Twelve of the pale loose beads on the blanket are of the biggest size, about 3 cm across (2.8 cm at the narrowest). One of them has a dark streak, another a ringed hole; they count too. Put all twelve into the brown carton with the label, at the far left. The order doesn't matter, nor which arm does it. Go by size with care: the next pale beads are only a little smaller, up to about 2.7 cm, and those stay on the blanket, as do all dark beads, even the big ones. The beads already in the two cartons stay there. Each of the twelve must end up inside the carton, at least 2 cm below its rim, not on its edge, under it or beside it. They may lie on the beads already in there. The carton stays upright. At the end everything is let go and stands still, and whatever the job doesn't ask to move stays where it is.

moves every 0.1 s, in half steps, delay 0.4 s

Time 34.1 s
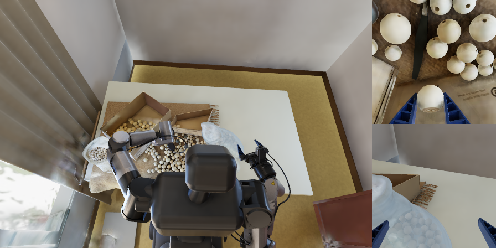C562 R590771366473529592596498529101e581755241 L465811398490593534420513442027e424720339

L497390503502476467500e456474468
L494402502501482473500e464476472
L494424500501488481500e474482480
L496456499501492489500e486490487
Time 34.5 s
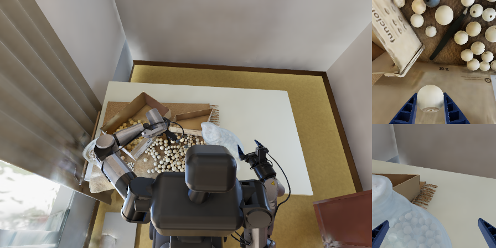C562 R590771366473529592596498529101e581755241 L467789399509594531444531423027e414715334

L498486499e495496495
hold
hold
hold
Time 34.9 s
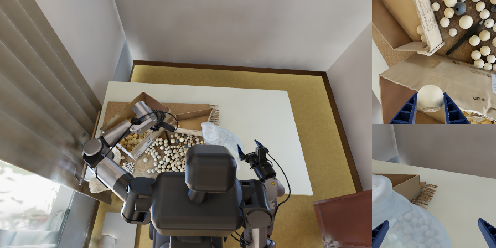C562 R590771366473529592596498529101e581755241 L466772399520592534458539418027e408711329

hold
L496502507502498499500e500504500
L489506530503488495500e505514503
L477510562505476488500e512528505
L459522581507466486500e518542506
L438538587504458484500e522550505
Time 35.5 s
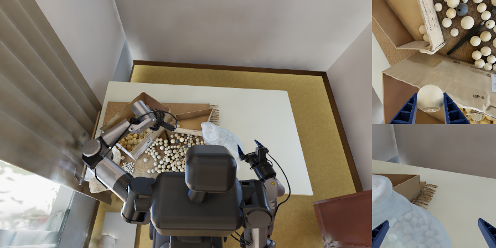C562 R590771366473529592596498529101e581755241 L466772399520592534458539418027e408711329

L421558579502452483500e525558502
L403580563498448484500e526562497
L394604536492446486500e530562494
L391618510489448489500e528558490
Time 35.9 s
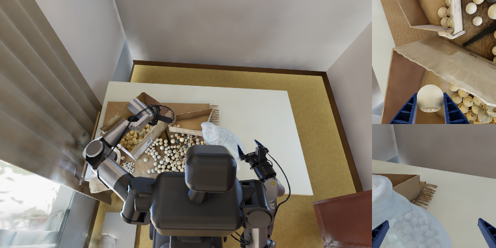C562 R590771366473529592596498529101e581755241 L457777414519588542482546413027e411719330

L400622483485454491500e526554489
L419616466483460492500e524546488
L442594461486470493500e518534489
L466558472493482498500e510522491
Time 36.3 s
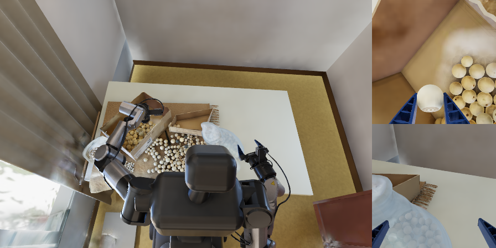C562 R590771366473529592596498529101e581755241 L436796423511589545520543412027e417730329

L487522489498492499500e503510495
L498506499
hold
hold
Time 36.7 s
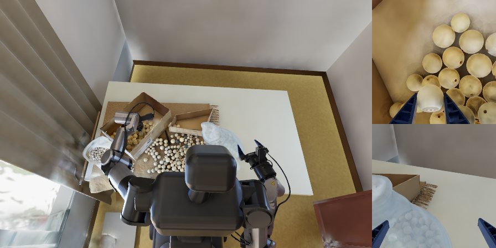C562 R590771366473529592596498529101e581755241 L423815417505592539540534415027e420737327

hold
hold
hold
hold
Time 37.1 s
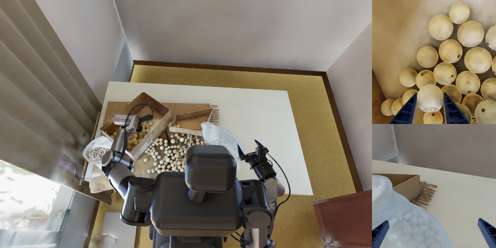C562 R590771366473529592596498529101e581755241 L423816416505592538541533415027e421738327

L500492500500500500514
L500486500500500500510
L500488500500500500505
L499496498
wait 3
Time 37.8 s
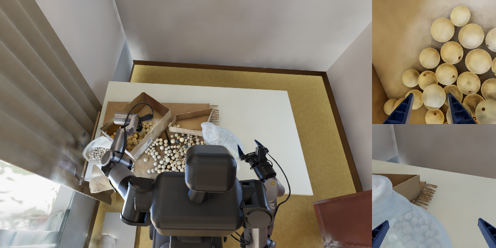C562 R590771366473529592596498529101e581755241 L423814417505592539541533415037e420738327

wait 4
L503490503500504500500e496496499
L517462508502512499500e487488499
L536426511506524498500e477474498
L553400507508536498500e466462497
L563386489506544500500e462452498
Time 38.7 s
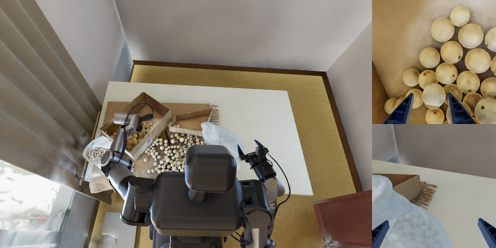C562 R590771366473529592596498529101e581755241 L423813416506592538540533415037e419736327

L572382469502552501500e462446496
L574390443499556504500e461440494
L567404424496556509500e464440491
L555424411493554512500e468446490
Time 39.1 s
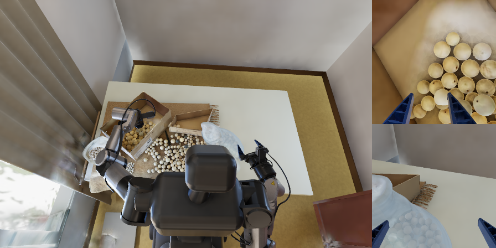C562 R590771366473529592596498529101e581755241 L433794416517591539520535409037e413730326

L543442412492548510500e474452488
L526462427494538508500e480464489
L512480453496522507500e488478493
L504494482499508504500e495490497
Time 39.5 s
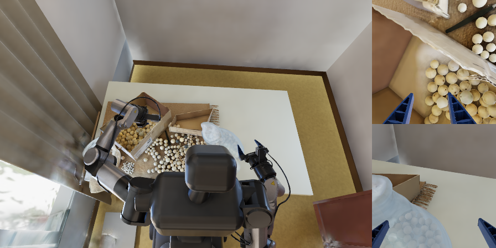C562 R590771366473529592596498529101e581755241 L448774401526593527480532407037e406719324

hold
hold
hold
hold
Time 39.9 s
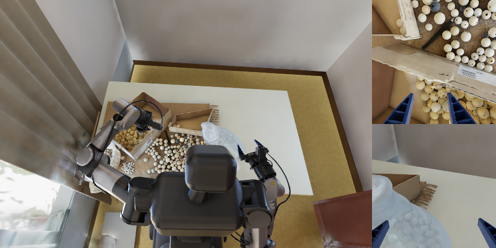C562 R590771366473529592596498529101e581755241 L451769390526595519463528411037e403713322

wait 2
L504518493499504502500e503506503
L518564475493516512500e513524509
L535620445487534522500e527548516
L552652416485550529500e535564516
L563660394487558528500e543572514
L571648386488564524500e546572509
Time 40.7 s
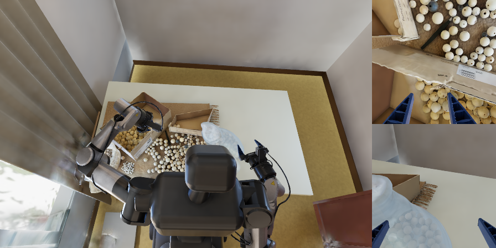C562 R590771366473529592596498529101e581755241 L452774389523596517457525413037e405716323

L572624388491562519500e547566504
L562588407495552512500e540552502
L539550438496532507500e525532500
L516520475499512502500e510512499
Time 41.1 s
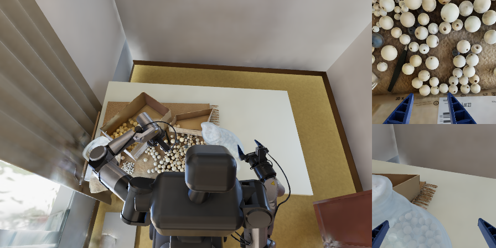C562 R590771366473529592596498529101e581755241 L464805370506600503423507437037e412728326

L503504495
hold
hold
hold
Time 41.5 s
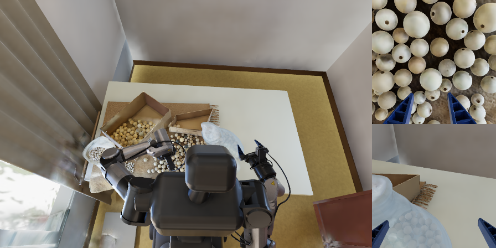C562 R590771366473529592596498529101e581755241 L473817357501600499409500458037e418736326

hold
L500508500
L500514500
L499518498
L499516498e501476518
L499514498e498466525
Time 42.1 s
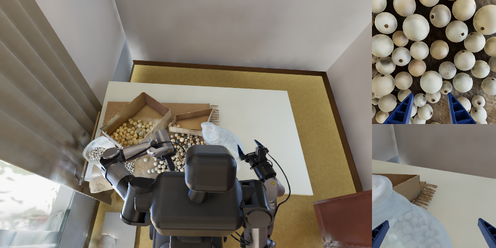C562 R590771366473529592596498529101e581755241 L473818358501600500409501459037e418736326

L493508504
L496508501
L498510501
L500510500e504480515
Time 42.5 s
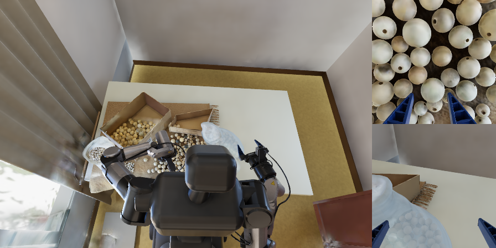C562 R590771366473529592596498529101e581755241 L473821357501600499409501459037e418734327

L499510498e505476519
L495506505
L497506503
L500508500
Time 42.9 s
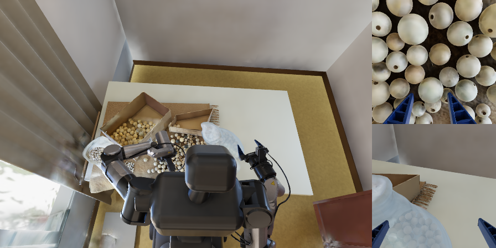C562 R590771366473529592596498529101e581755241 L474823357502600499409501458037e418732329

L500508500
L500510500e505488511
L500510500e506486513
L497506503
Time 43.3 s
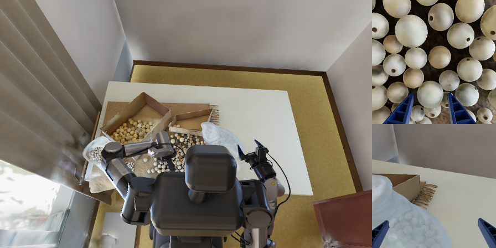C562 R590771366473529592596498529101e581755241 L473824357501600500409501459037e419730331

L496506501
hold
hold
hold
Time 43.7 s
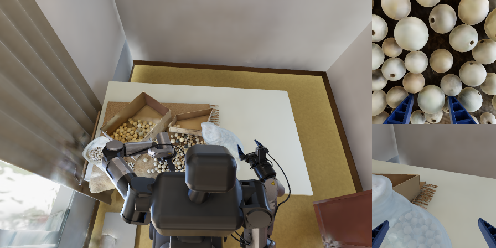C562 R590771366473529592596498529101e581755241 L473826357501600499409501459037e419729332

hold
L500502500500500500485
L500500500500500500485
L500500500500500500492
L500500500500500500495
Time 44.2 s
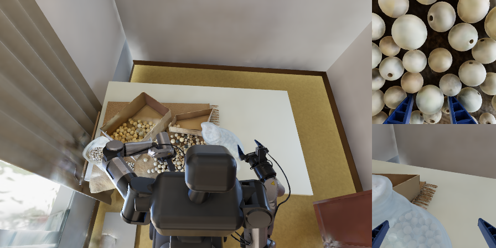C562 R590771366473529592596498529101e581755241 L473826357501600499409501459037e420729332

L500500500500500500495
L500500500500500500495
L500488500500500500505
L500476500
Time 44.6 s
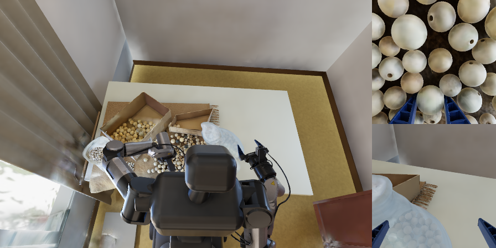C562 R590771366473529592596498529101e581755241 L473826357501600500409501459028e419728332

L501468504
L501468504
L501480504e499478511
L501492504e503484510
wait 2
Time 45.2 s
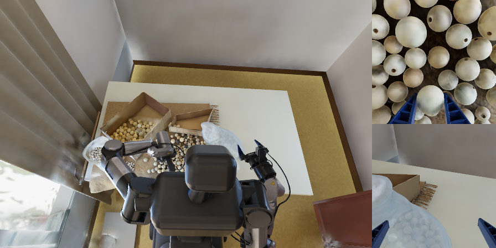C562 R590771366473529592596498529101e581755241 L473821357501600499409500459028e419726333

hold
L493490514500494500500e496494501
L477464545499478496500e484482496
L456428586500460492500e471466491
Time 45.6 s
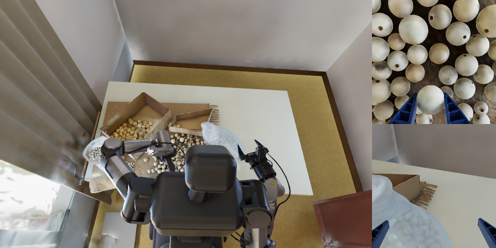C562 R590771366473529592596498529101e581755241 L473820357501600499409500459028e418723334

L443394612502450483500e460454484
L443362621504446474500e457446478
L444340618506446467500e458442474
L452336602509456464500e462446473
L463356578512468468500e471456475
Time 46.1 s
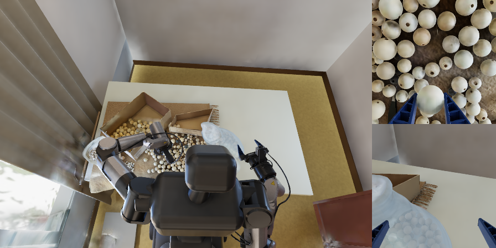C562 R590771366473529592596498529101e581755241 L466807371508600499422506438028e413718332

L477404545509480479500e481472484
L488462518504492493500e494490493
L497494503
hold
